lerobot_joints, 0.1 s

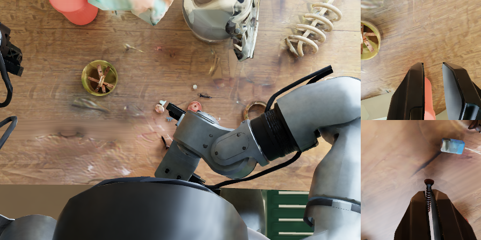R joints -82 -29 101 -33 -17 53 65, 147 -24 20, 0 0 -100, 49 87 0, 2. L joints -124 78 -113 11 69 -83 1, 244 250 142, -1 0 -100, 31 95 0, 14. Camera 141 -4 705, 4 1 -100, 5 -100 -1
{"right_j1.pos": -82.1, "right_j2.pos": -28.5, "right_j3.pos": 101.1, "right_j4.pos": -33.3, "right_j5.pos": -16.9, "right_j6.pos": 53.4, "right_j7.pos": 65.5, "right_grip.pos": 3, "left_j1.pos": -124.0, "left_j2.pos": 78.4, "left_j3.pos": -113.2, "left_j4.pos": 11.2, "left_j5.pos": 68.9, "left_j6.pos": -82.7, "left_j7.pos": 0.7, "left_grip.pos": 17}

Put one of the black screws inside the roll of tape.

{"right_j1.pos": -86.1, "right_j2.pos": -34.3, "right_j3.pos": 98.8, "right_j4.pos": -38.5, "right_j5.pos": -15.5, "right_j6.pos": 48.5, "right_j7.pos": 68.4, "right_grip.pos": 0, "left_j1.pos": -124.0, "left_j2.pos": 78.4, "left_j3.pos": -113.2, "left_j4.pos": 11.2, "left_j5.pos": 68.9, "left_j6.pos": -82.7, "left_j7.pos": 0.7, "left_grip.pos": 17}
